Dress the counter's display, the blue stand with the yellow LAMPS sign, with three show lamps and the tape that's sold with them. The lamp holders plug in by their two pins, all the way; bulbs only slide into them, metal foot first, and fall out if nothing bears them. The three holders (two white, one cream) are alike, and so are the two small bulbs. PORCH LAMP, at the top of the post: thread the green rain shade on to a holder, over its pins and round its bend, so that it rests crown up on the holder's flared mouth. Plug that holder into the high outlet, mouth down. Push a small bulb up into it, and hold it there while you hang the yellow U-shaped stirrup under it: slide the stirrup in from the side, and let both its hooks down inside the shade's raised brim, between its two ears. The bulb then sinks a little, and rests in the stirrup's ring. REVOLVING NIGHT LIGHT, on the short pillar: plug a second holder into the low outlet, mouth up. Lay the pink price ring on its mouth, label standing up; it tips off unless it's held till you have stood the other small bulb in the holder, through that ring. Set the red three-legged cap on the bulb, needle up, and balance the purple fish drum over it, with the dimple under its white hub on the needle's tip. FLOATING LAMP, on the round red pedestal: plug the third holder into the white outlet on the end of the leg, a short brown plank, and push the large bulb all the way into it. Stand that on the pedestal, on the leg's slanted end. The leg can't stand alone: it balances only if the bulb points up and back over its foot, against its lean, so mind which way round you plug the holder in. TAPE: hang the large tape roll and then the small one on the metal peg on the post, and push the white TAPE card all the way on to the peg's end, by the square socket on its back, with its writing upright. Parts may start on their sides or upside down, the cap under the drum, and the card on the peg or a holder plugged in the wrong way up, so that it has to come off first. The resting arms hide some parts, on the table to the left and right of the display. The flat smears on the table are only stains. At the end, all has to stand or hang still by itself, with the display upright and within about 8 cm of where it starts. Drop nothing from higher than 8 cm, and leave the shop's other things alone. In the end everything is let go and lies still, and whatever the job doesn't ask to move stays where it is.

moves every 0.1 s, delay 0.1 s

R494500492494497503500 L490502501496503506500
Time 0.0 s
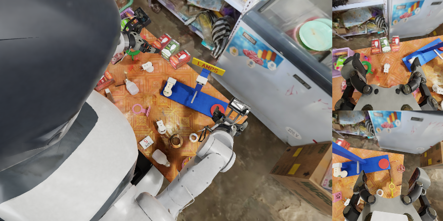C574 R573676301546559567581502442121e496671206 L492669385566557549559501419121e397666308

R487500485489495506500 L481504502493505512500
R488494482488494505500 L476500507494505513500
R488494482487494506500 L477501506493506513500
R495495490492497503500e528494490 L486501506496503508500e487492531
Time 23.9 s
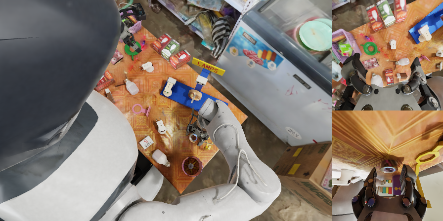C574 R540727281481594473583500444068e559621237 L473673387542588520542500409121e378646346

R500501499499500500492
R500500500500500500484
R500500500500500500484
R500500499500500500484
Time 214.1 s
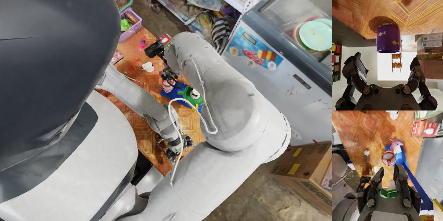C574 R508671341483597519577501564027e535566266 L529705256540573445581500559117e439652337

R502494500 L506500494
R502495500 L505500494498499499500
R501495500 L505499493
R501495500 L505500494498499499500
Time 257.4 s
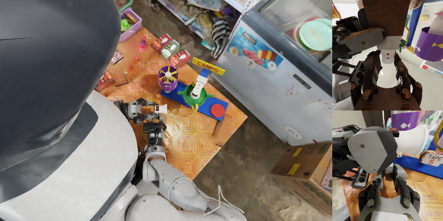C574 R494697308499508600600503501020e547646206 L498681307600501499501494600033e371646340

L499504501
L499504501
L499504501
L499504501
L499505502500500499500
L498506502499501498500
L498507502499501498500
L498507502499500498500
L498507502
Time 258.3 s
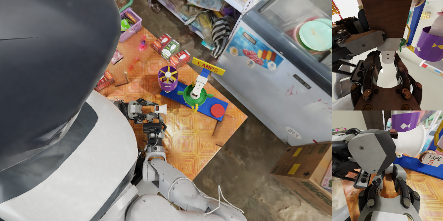C574 R494696308499508600600503501020e547646206 L498681307600495498502495600033e372647339

L499507502
L499507502
L499507502
L499507502
L498507502
L498507502
L499507502
L499504501
L500502501500500501500
L500502501500500501516
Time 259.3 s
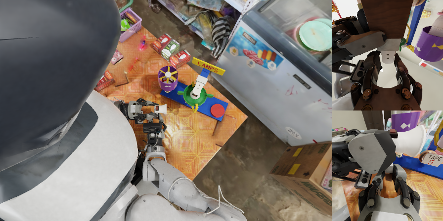C574 R494696308499508600600503501020e547646207 L498681307600494498502495600033e372647339

L500503501500500501516
R501502500 L500502501500500501511
R502504499
R502504499
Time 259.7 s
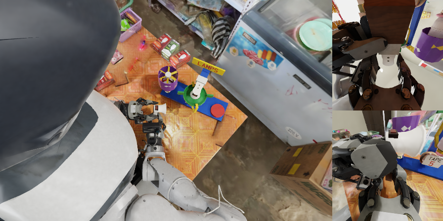C574 R493695308498507600600504502020e547646207 L498681307600495498502495600048e372647339

R502504499
R502504499
R502504499
R502503500
R501502500
hold
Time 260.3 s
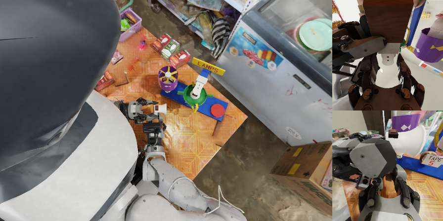C574 R493696308498508600600503501020e547646207 L498682307600495498502495600048e371646339

hold
L486500500
L472501500
L467504500502500500540
L470503499503501500540
L481501499510503499540
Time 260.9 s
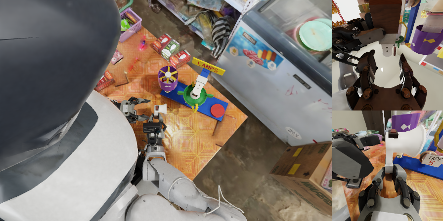C574 R494696308498508600600503501020e547646207 L487682308600495497502493600080e367642341

L490499499516504497538
L494499501518504497526
Re497501493 L494501502519505497512
Re497502492 L494501502520505497500
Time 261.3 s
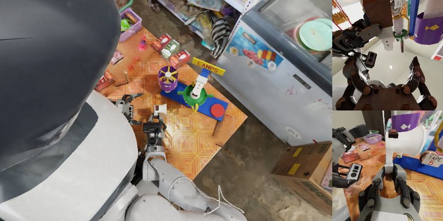C574 R493696309498508600600503502020e547646206 L484680307599491489508468595117e365638343

R501500498 L495501502520504497500
L495501501519505497500
L495501502519505498500
L494501503519504498500e496492503
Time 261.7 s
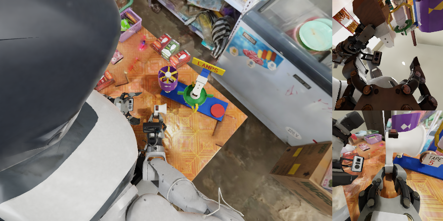C574 R494696308498508600600503501020e546646205 L482680308597491479512443581117e365635346

L494499502519505497500e495493502
L495498502519505496500
L496498503519504496500
L496498502519504496500
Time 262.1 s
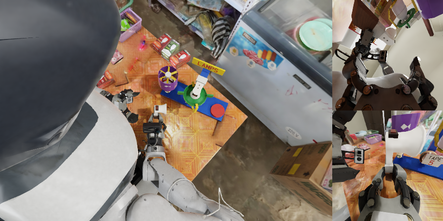C574 R494696308498508600600503501020e546647204 L480680308595494469514420558117e364631349

Re497502494 L496497502518505496500
Re497502493 L496497502518505497500
L496497503519505496500
L495497502519505496500
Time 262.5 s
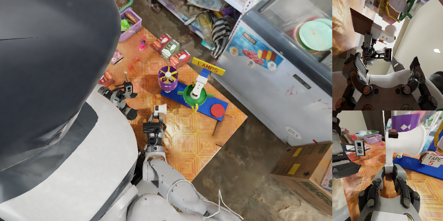C574 R494696308499508600600503501020e545647203 L478679308592498462513408537117e363628351

L496497503519504496500
L496497502519505496500
L496497502519505496500
L495497502519505496500
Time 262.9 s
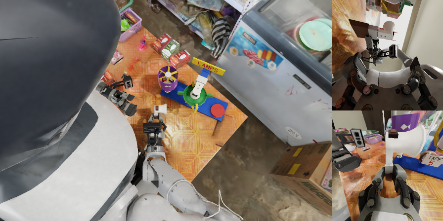C574 R494696308498508600600503501020e545647203 L476678309590504456509401509117e362623353

L495497502518505496500
L495498503518505496500
Re497501494 L495498503519505496500
Re497502494 L494498504519505495500
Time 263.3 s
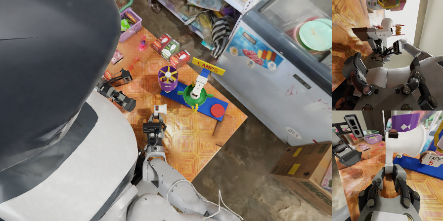C574 R493696308498508600600503502020e545647202 L473677310586513451502402478117e361617354

L494498504518506495500
L493499505518506495500
L494499505518506494500
L493500506518507494500
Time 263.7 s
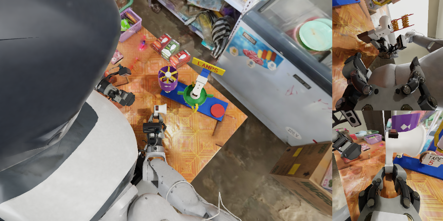C574 R494696308498508600600503501020e544647202 L471677311583518448492410456117e360613355

L492500507517507494500
L491500508516507493500
L492500507513507494500
L494501507510505496500
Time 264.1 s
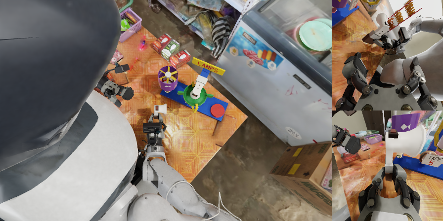C574 R494696308498508600600503501020e544647201 L467677313580522444479423439117e360609356

Re497501495 L495502508508504497500
Re497501494 L494502507507504497500
L494503508507504496500
L494503508507504497500
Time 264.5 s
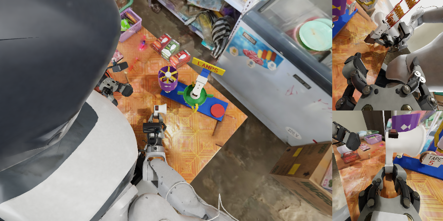C574 R494696308498508600600503501020e544648200 L465677315577524441471431433117e360607356

L496503507507503498500
L498502505504501498500
L499502503
L499503502
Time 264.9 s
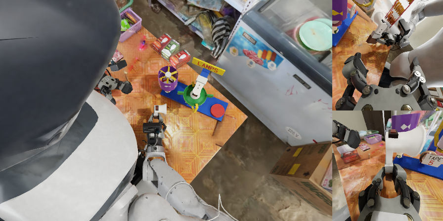C574 R494696308498508600600503501020e544648200 L464677317577525441467436430117e359606357

L499502501
L499502501
L499502500
L499502500
L499502501
L499502501
L499502501
hold
L499502501
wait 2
